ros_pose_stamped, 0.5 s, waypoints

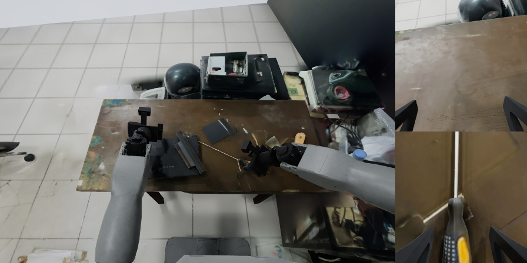R 457 -150 22, 22 43 -87, 89 -46 0, 60. L 596 278 81, 78 6 -62, -2 -99 -12, 89. Base. Head 0 60. Camera 162 58 799, 49 1 -87, 1 -100 0
right_pose: {position: {x: 0.4565, y: -0.1496, z: 0.0224}, orientation: {x: -0.828, y: -0.501, z: -0.215, w: 0.132}}
right_gripper: {position: 0.0599}
left_pose: {position: {x: 0.5960, y: 0.2780, z: 0.0806}, orientation: {x: -0.898, y: 0.037, z: -0.435, w: 0.051}}
left_gripper: {position: 0.0887}
base: {forward: 0.0000, left: 0.0000, turn_left: 0.000}
head: {pan: 0.000, tilt: 1.055}

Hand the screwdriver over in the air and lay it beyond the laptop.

right_pose: {position: {x: 0.4551, y: -0.1502, z: 0.0198}, orientation: {x: -0.829, y: -0.500, z: -0.215, w: 0.129}}
right_gripper: {position: 0.0000}
left_pose: {position: {x: 0.5960, y: 0.2692, z: 0.0912}, orientation: {x: -0.898, y: 0.049, z: -0.438, w: 0.021}}
left_gripper: {position: 0.0698}
head: {pan: 0.000, tilt: 1.058}
